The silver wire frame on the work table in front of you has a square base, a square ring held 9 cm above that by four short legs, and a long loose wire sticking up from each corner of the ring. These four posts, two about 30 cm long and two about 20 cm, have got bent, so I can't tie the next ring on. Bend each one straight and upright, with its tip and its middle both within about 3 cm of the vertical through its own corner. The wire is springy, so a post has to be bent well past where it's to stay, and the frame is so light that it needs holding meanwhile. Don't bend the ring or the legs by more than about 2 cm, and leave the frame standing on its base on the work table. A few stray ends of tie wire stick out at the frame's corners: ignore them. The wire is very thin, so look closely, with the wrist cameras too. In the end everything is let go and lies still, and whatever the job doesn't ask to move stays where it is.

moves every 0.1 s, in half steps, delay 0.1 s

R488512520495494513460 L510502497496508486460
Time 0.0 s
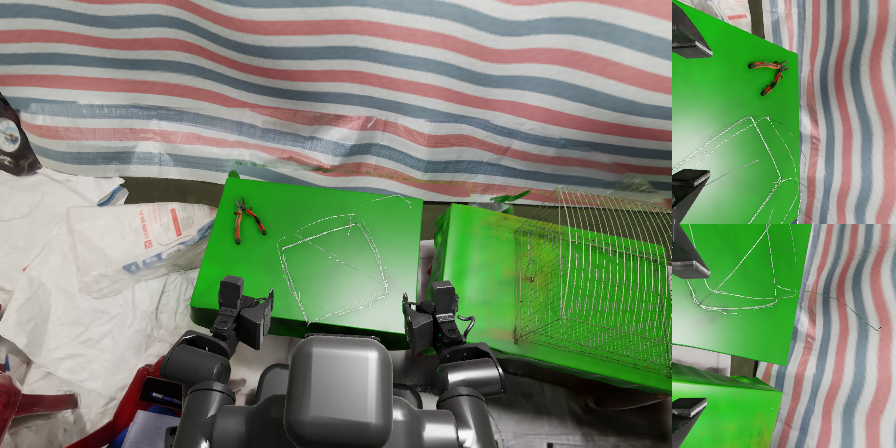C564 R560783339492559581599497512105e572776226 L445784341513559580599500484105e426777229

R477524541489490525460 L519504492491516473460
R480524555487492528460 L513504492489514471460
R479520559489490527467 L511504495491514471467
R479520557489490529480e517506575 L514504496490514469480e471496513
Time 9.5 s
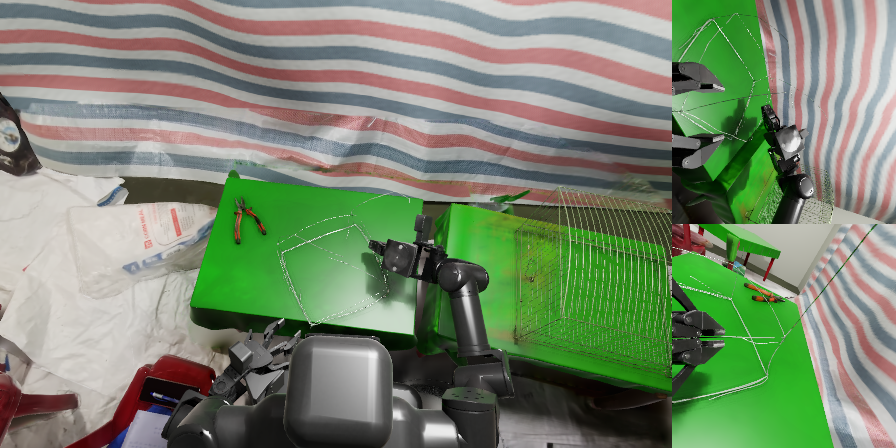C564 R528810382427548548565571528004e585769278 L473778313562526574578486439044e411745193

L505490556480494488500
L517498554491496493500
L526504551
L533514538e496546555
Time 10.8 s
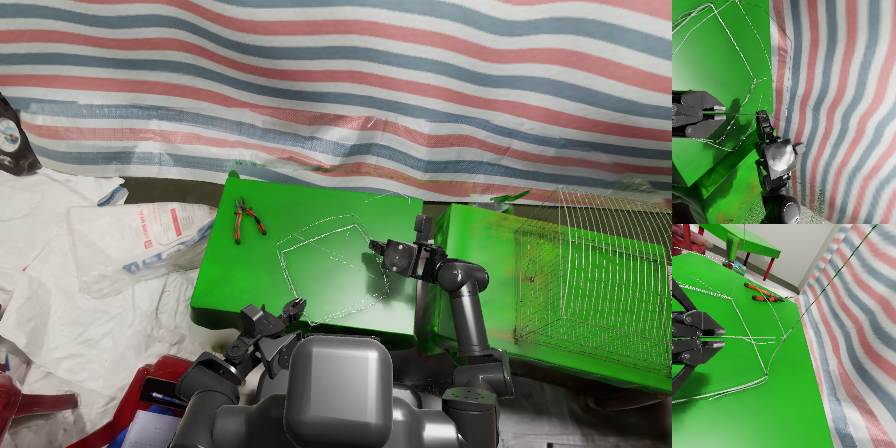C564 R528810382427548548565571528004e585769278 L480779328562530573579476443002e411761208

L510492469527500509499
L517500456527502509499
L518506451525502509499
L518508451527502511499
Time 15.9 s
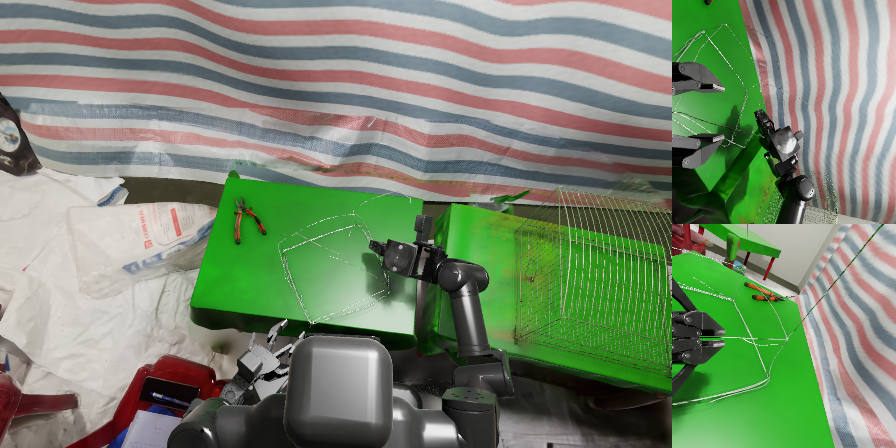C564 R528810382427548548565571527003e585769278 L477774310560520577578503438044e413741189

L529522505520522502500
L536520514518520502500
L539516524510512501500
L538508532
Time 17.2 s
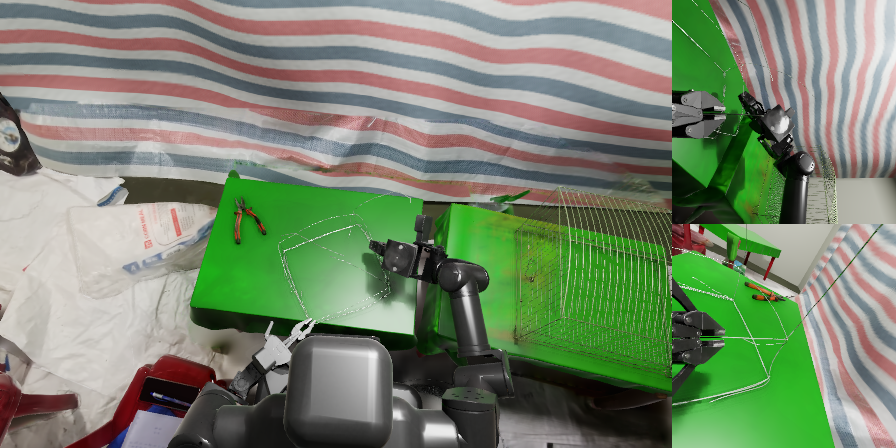C564 R528810382427549548565571527004e585769278 L486779315570514570569509428002e412755201

L497490545471500497499
L495490547471500497499
L494494547474500499499
L494496549474498499499
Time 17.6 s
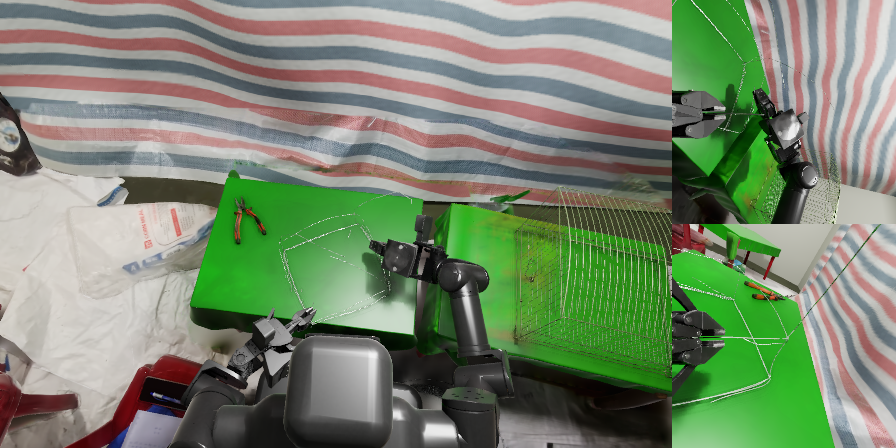C564 R529810382427549548565571527004e585769278 L486779323571529564568490428002e413762208

L494494533486498500499
L494492517
L495496507
L497496504
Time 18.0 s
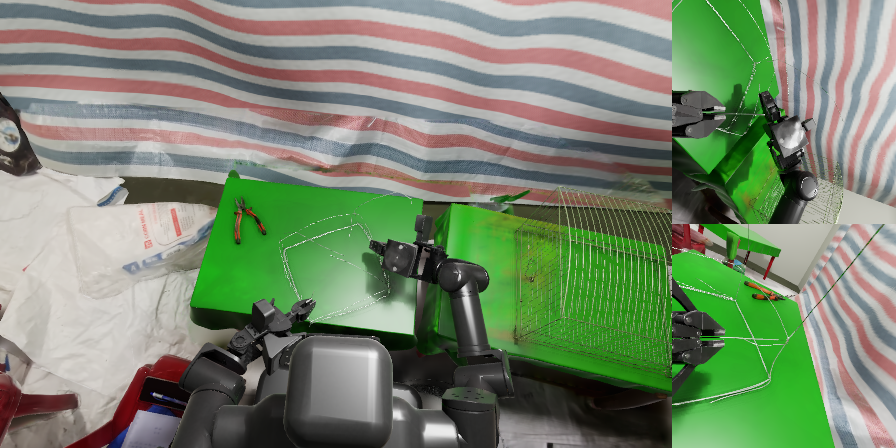C564 R529810382427549548565571527003e585769278 L486779327571533562569485429002e415766213

L494494483516498500499
L493492459528498499499
L497508460514500498540
L498514482500502500540
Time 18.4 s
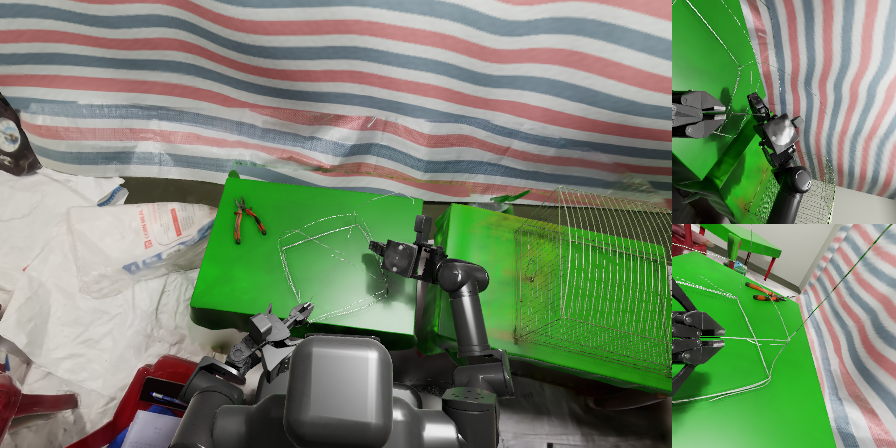C564 R528810381427549548565571527003e585769278 L485777322571524566569493428010e413761207

L500504498498502500534e490498503
L498500500500500500515
L498500502500500502506
hold
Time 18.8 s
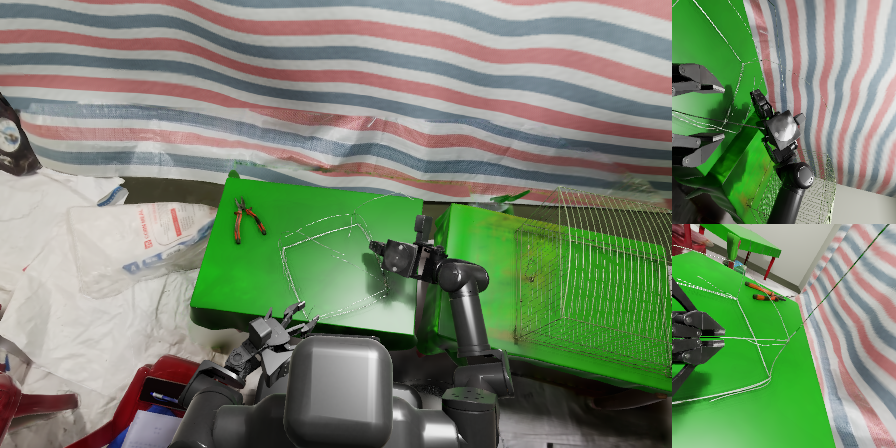C564 R528810381427549548565571527003e585769278 L485778321571524566569493428044e413760205

hold
hold
hold
L482494484
L468490472
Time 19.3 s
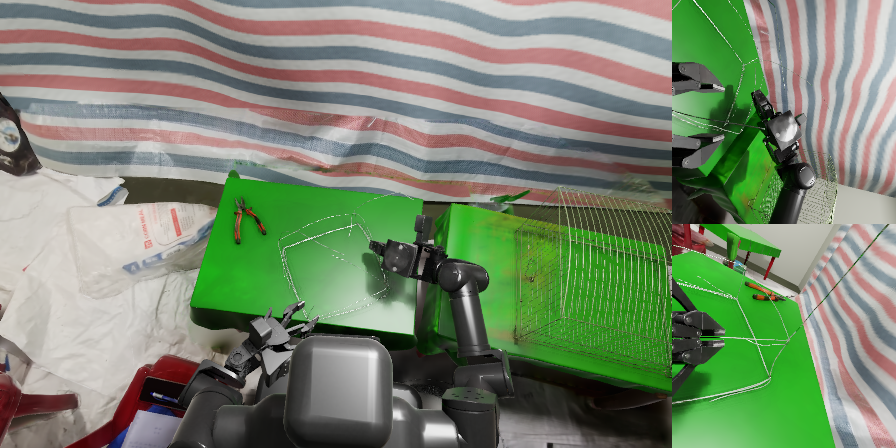C564 R528810382427549548565571527003e585769278 L484777321571524566569493428044e412758204

L466492470
L482496482
L486496486
L484494484
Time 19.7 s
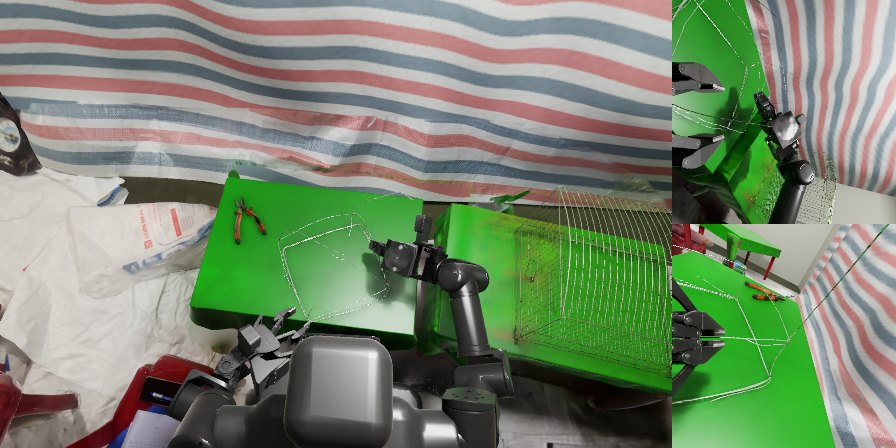C564 R528810382427549548565571527003e585769278 L479776316571524566569493428044e411752199

L484496484
L486498488
L489498489
L491498491e489480491
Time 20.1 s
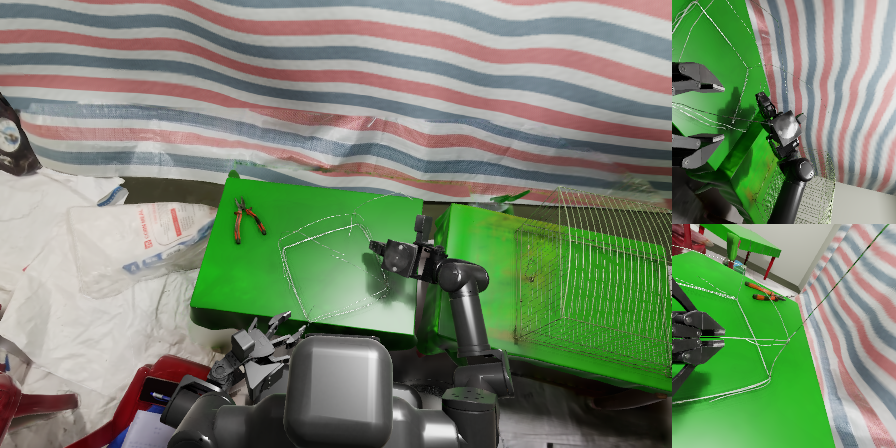C564 R528810382427549548565571527003e585769278 L476775314571525566569493428044e410748196

L491498491e487480493
L491498489
L491498491
L495498495
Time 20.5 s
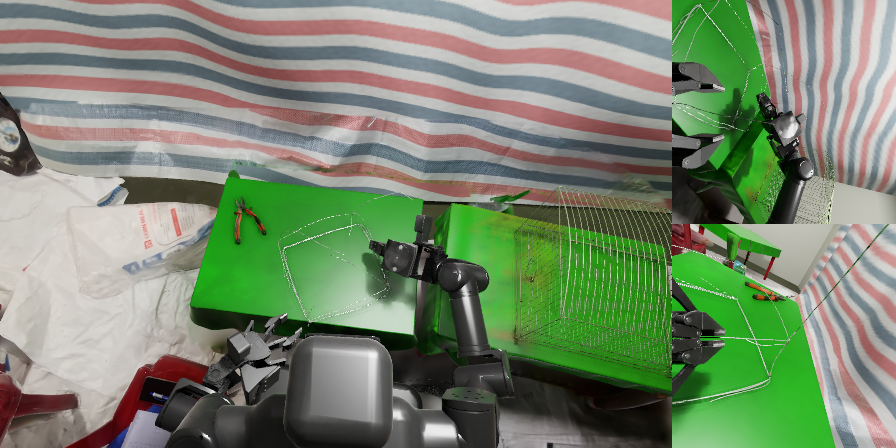C564 R528810382427549548565571527003e585769278 L474774312571525566569493428044e409746195

hold
hold
hold
L489496525509504509500
L478492553521508522500
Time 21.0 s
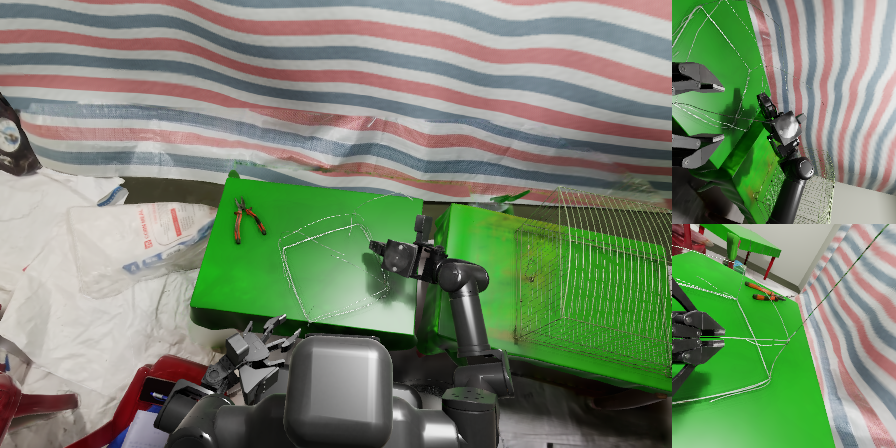C564 R528810382427549548565571527003e585769278 L474774313572524565568496427044e408746196

L481496543514504516500
L484498538514506516500
L483498546521508524500
L484498552523510527500
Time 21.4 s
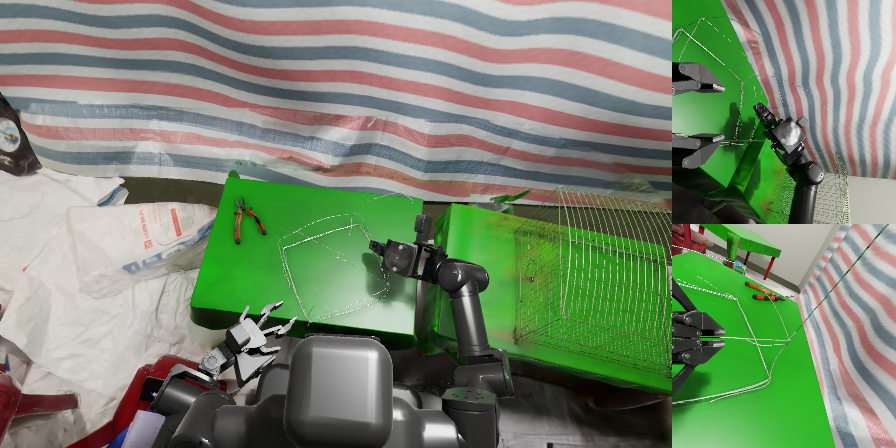C564 R528810382427549548565571527003e585769278 L470773323571527565563517424044e402751205

L490498548523510525500
L493500543523510525500
L495502543523510527500
L495500543523510527500
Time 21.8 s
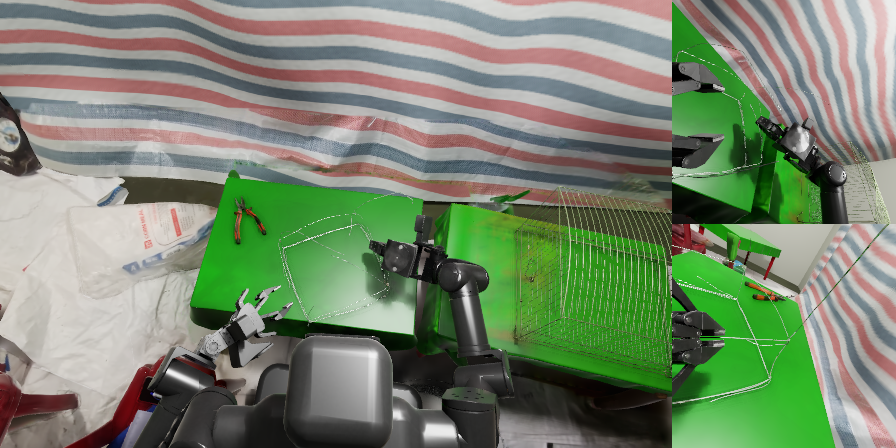C564 R528810382427549548565571527003e585769278 L468772332570529565552541425044e395754216

L497500545523510525500
L502500548523510525500
L506500550523510527500
L512500551523510527500
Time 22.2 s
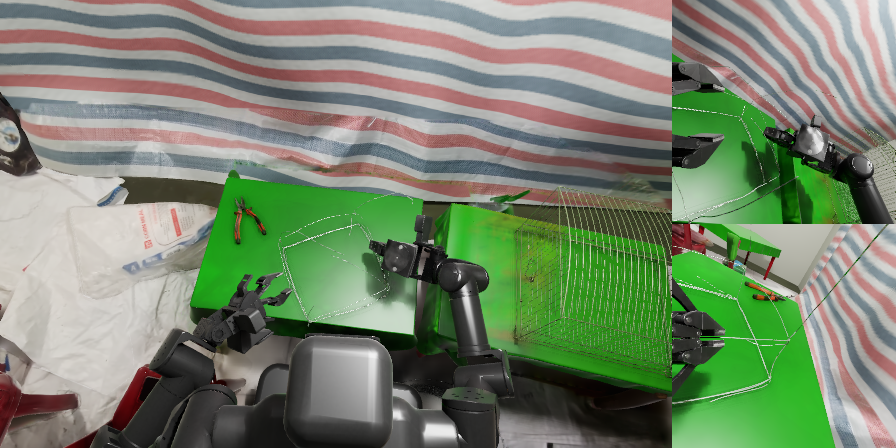C564 R528810382427549548565571527003e585769278 L468772342569532565536563431044e390755229

L514500551523510525500
L514500553523512525500
L512500553523512525500
L512502549521510524500
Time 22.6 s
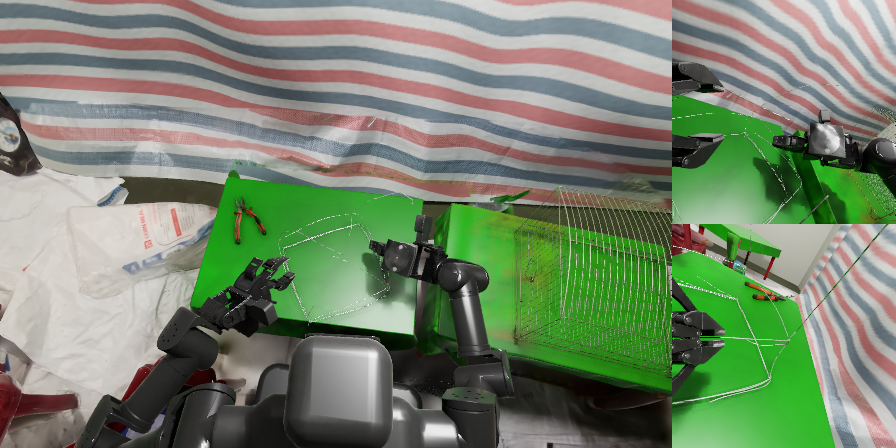C564 R528810382427549548565571527003e585769278 L471771352568533566518579442044e387755242

L511502541516508520500
L508502533512506517500
L504502518507502509500
L504502514507502507500
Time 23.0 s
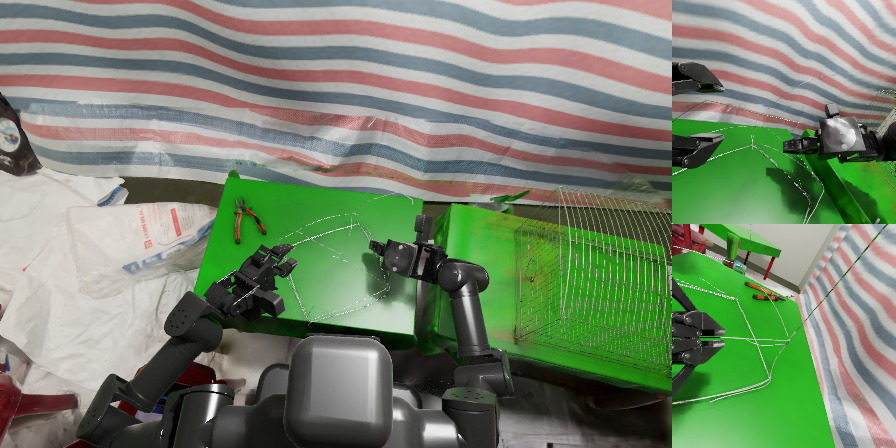C564 R528810382427549548565571527003e585769278 L472771359567534566506586449044e387756250

L504504516507504509500e497494523
L502502518507502509500e497494523
L502502516505502507500
L504502514505502507500
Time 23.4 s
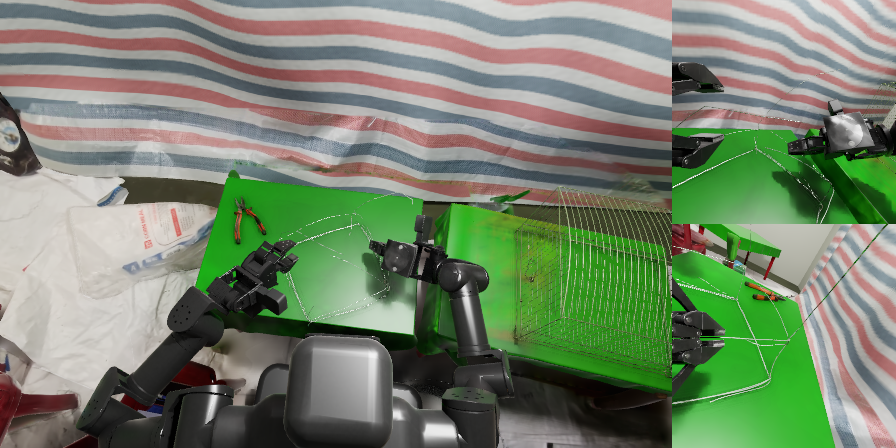C564 R528810382427549548565571527003e585769278 L473771362566535566501588453044e386755254

L502502514505502507500
L503502512505502505500
L501504510505502505500
L500504504
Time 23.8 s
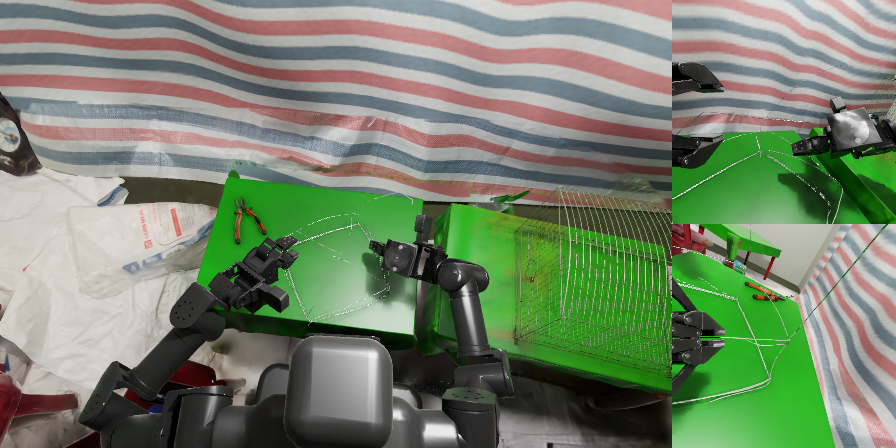C564 R528810382427549548565571527003e585769278 L474771364566535567496590457044e387756256

hold
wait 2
L517516522498498502500
L533528542496498502500
L535526538
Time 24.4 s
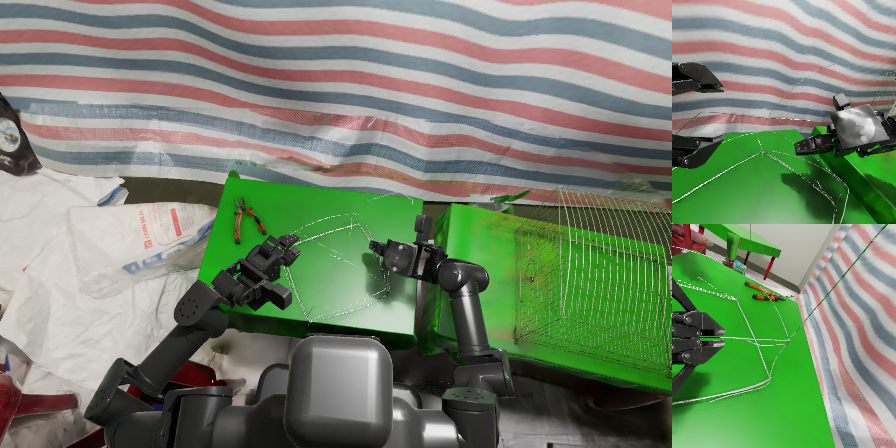C564 R528810382427549548565571527003e585769278 L477774368565537567495590456044e390758260

L528522535
L531522537498498502500
L523514521498500502460
L509504505500500500460
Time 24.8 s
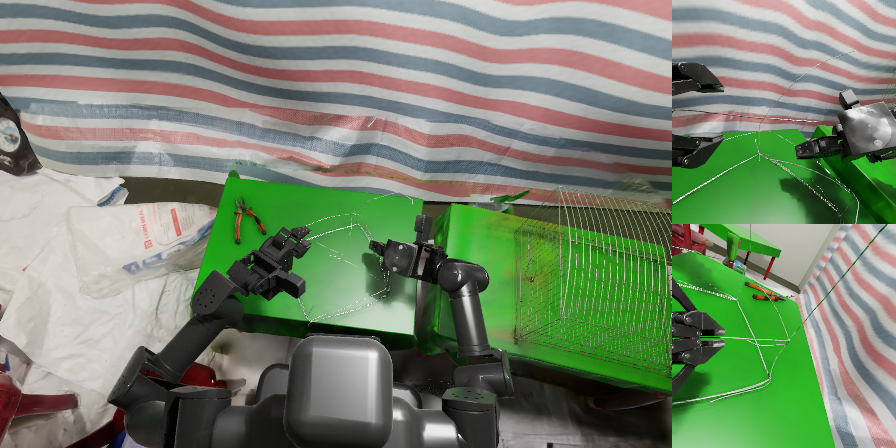C564 R528810382427549548565571527003e585769278 L483777374564538567494589455033e396762266

L498502502500500500468
L500502500500500500487
hold
hold
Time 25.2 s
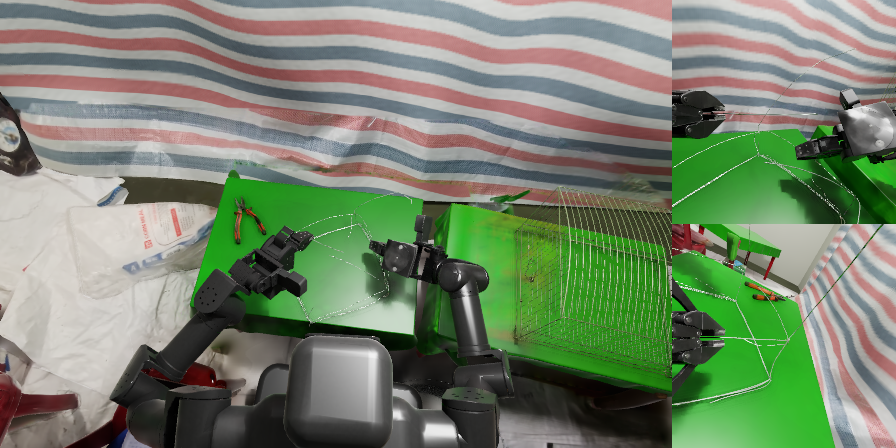C564 R528810382427548548565571527003e585769278 L482777375564538567494589455002e397763267

hold
L496492502492500485499
L491486505485498472499
L483482510482498468499
L485482510482498468499
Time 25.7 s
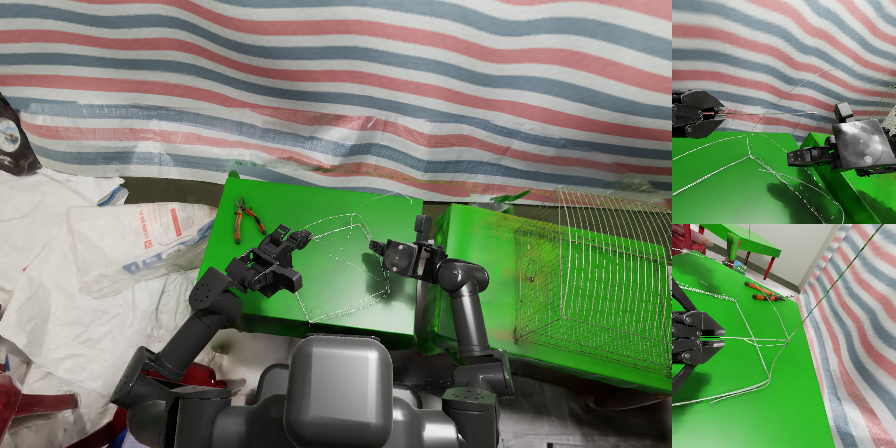C564 R528810382427548548565571527003e585769278 L481775375570533564508585447002e397763266

L481482512484498468499
L481484510484498468499
L479484513482498468499
L481486512482498468499
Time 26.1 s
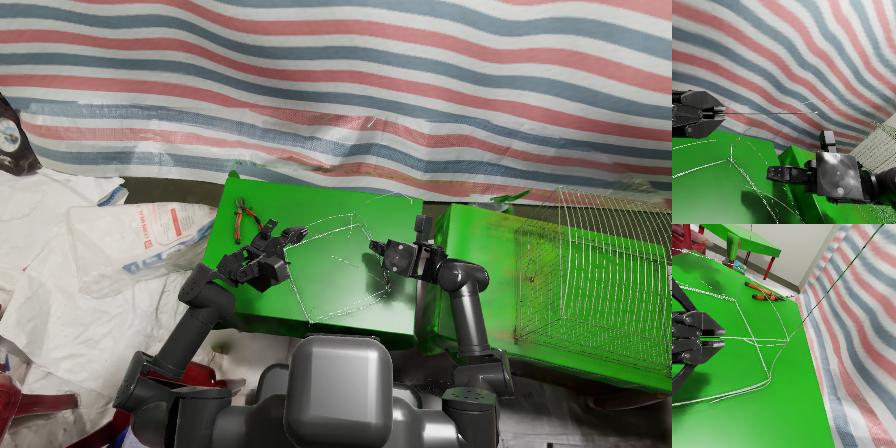C564 R528810382427548548565571527003e585769278 L478771377576523561528573437002e399765265

L479486513482498468499
L479486513482498468499
L477488513482498468499
L477490513484498466499
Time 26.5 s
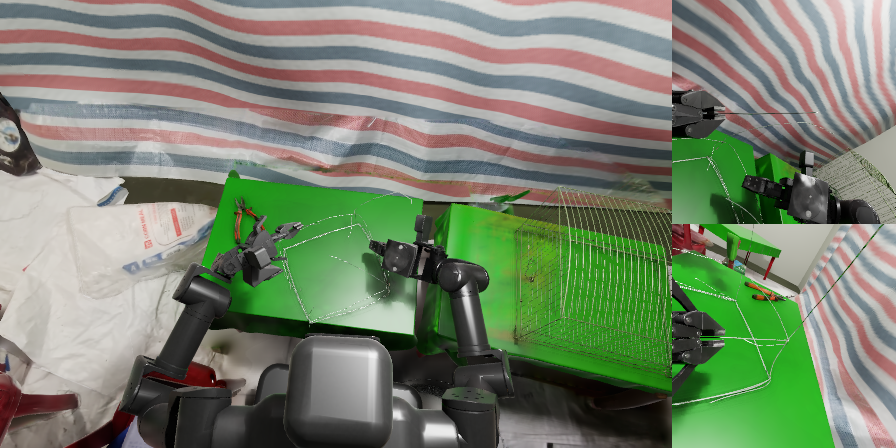C564 R528810382427548548565571527003e585769278 L475768379580512559544555429002e402767265

L476490515484496466499
L476490515482496468499
L476492515482498468499
L476494515482498468499
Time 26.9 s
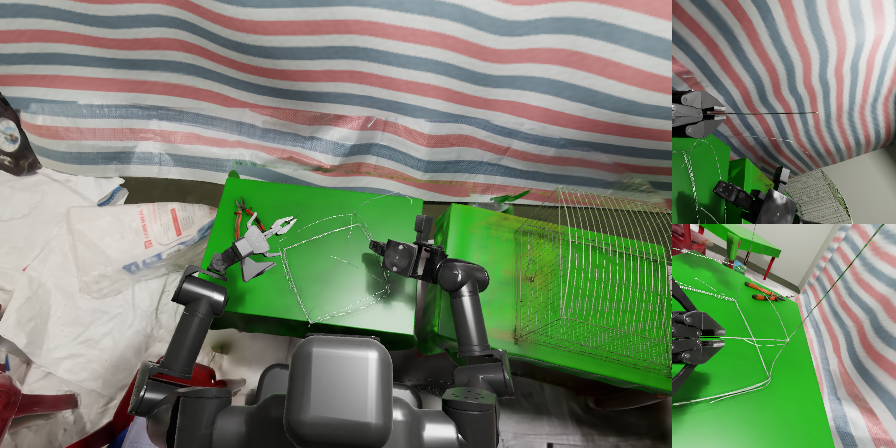C564 R528810382427548548565571527003e585769278 L470765381581500559556533424002e406770265

L474494515482498468499
L474494515482496468499
L474496515482496468499
L473498513482498466499
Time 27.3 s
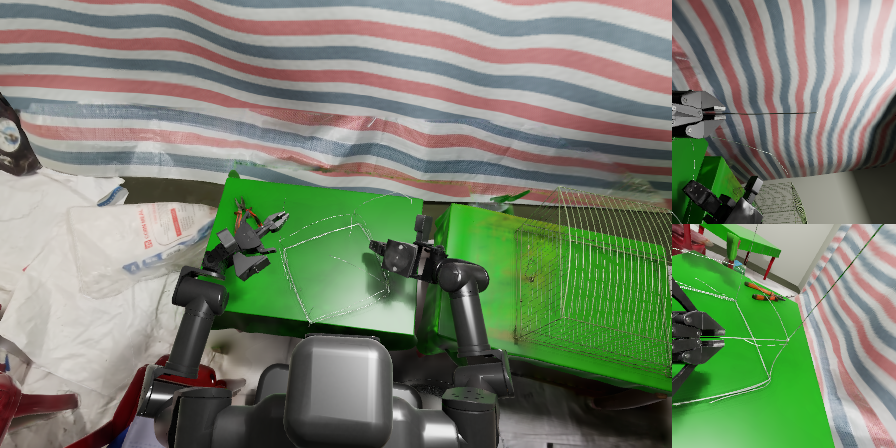C564 R528810382427548548565571527003e585769278 L466764384578488561562509422002e409772265

L473498513482498466499
L474500515482496468499
L474502515484496468499
L473502513484498468499
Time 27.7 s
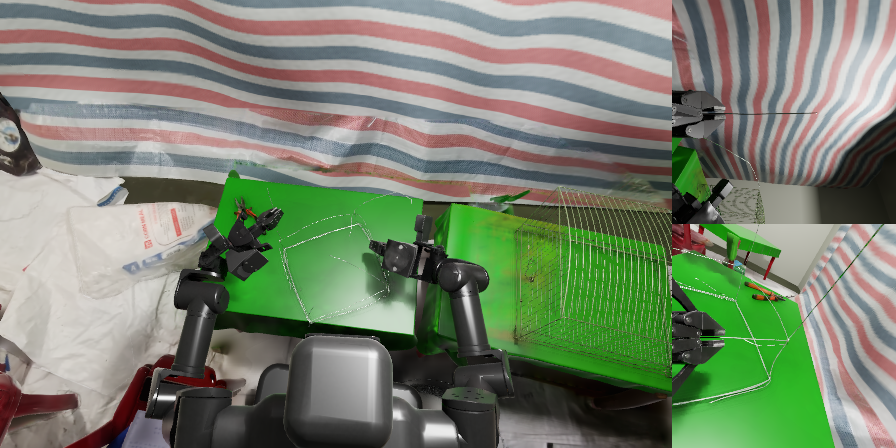C564 R528810382427548548565571527003e585769278 L461764387573478564562484423002e413774265

L473504513482498468499
L472504515482498468499
L483504510490498481499
L493502505495498495499
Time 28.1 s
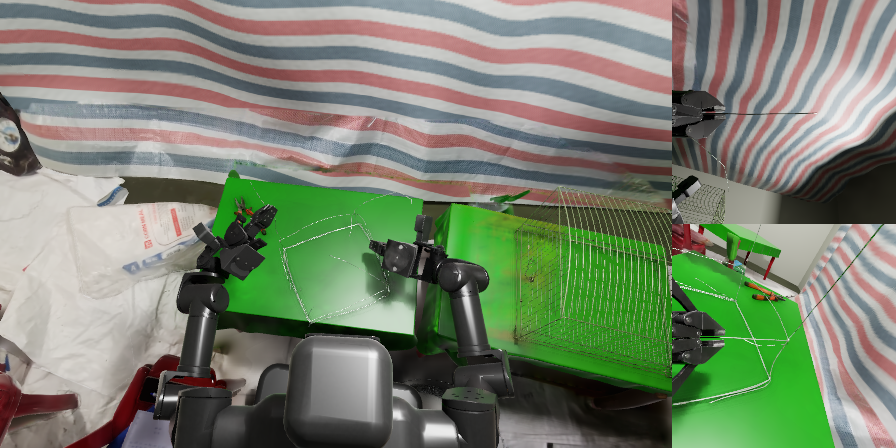C564 R528810382427548548565571527003e585769278 L457764389568470567557464427002e416775266

L477504513
L456506521
L443510529
L441514531500496500499
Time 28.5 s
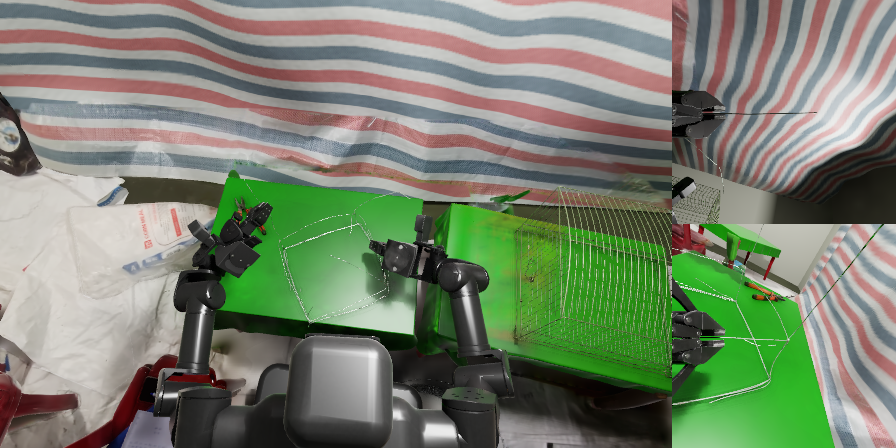C564 R528810382427548548565571527003e585769278 L451765392568470567556463426002e416774269

L443520529
L443526529
L464520518
L485512508
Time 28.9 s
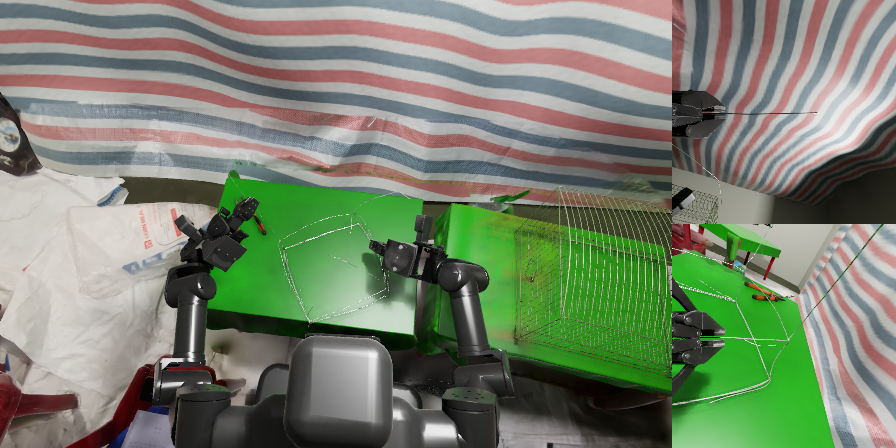C564 R528810382427548548565571527003e585769278 L442767397567469568557463427002e414772273

L519496490508500515499
L544486477516500530499
L559484469518502534499
L562486466518502534499
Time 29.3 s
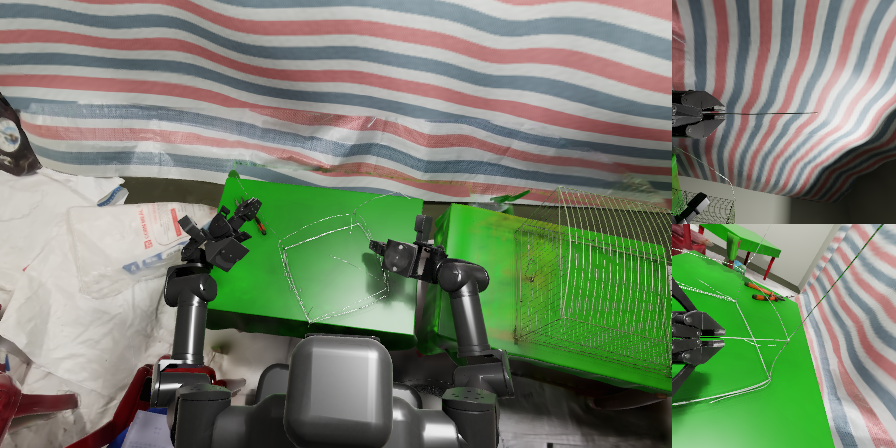C564 R528810382427548548565571527003e585769278 L449765393571475566562480424002e413772271

L564492464518502534499
L566496464518504534499
L540498477508504519540
L515500490502502504540
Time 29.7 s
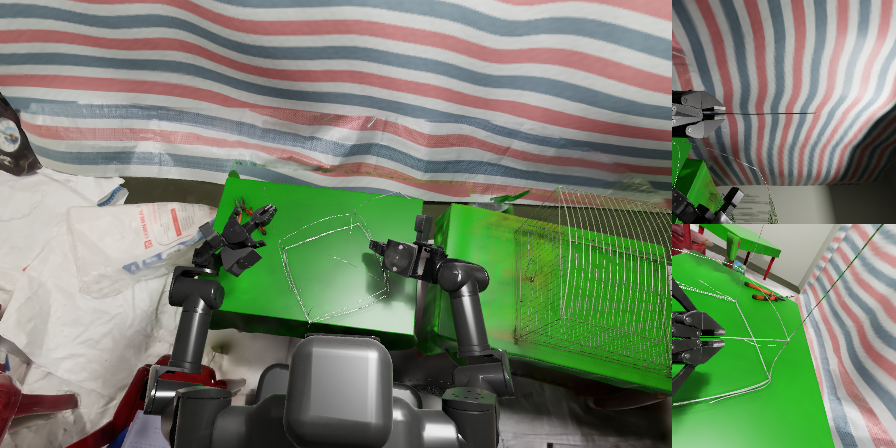C564 R528810382427548548565571527003e585769278 L460764387577484562563501422010e411772267

L500500500500500500534
L498502500500500500516
L498502500500500500506
hold
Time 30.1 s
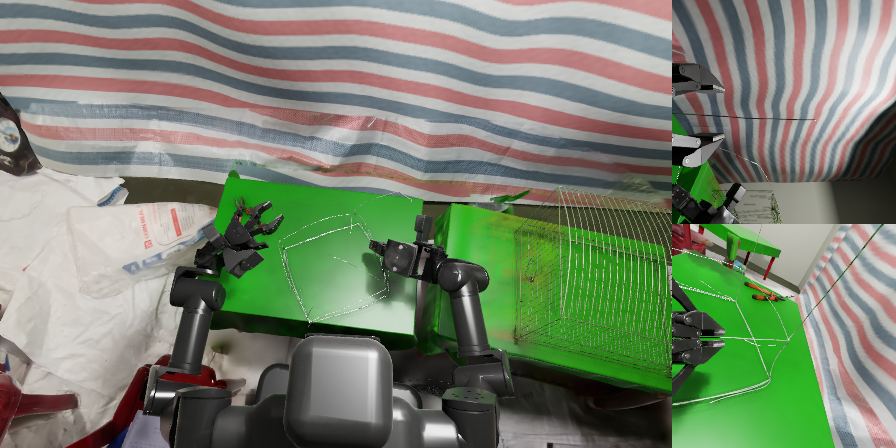C564 R528810382427548548565571527003e585769278 L460764387577483562563502422044e411772266

hold
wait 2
L482504486
L467506474
L462508472
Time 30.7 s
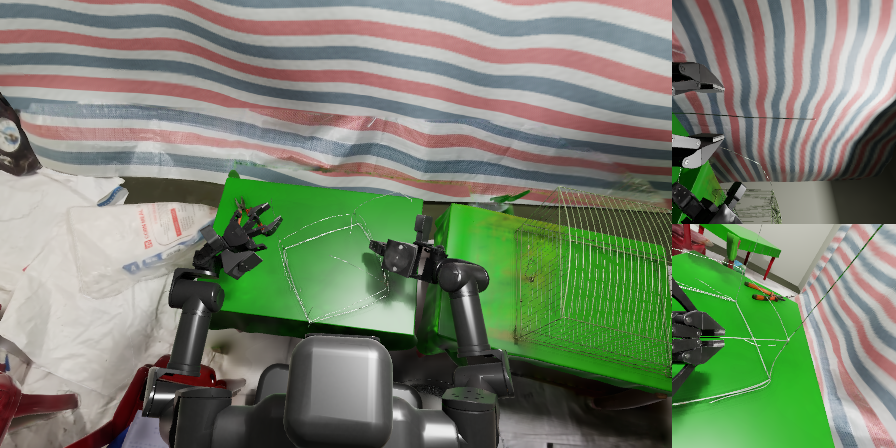C564 R528810382427548548565571527003e585769278 L457765385577483562563501422044e410772265

L478502484
L484502486
L482502484
L480504486
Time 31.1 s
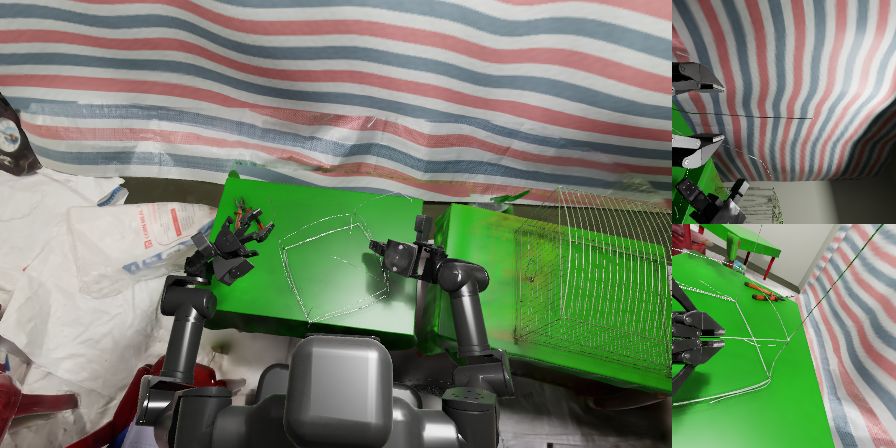C564 R528810382427548548565571527003e585769278 L453766381577483562563501422044e408772261

L485502490
L489500489
L489500491
L489500491
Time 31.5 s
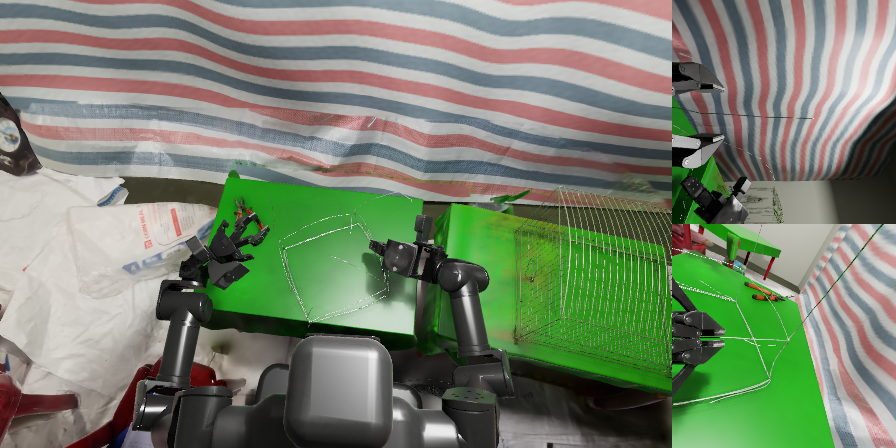C564 R528810382427548548565571527003e585769278 L450766379577483562563501422044e406771259

L489500491
L491500491
L493500495
L498498498
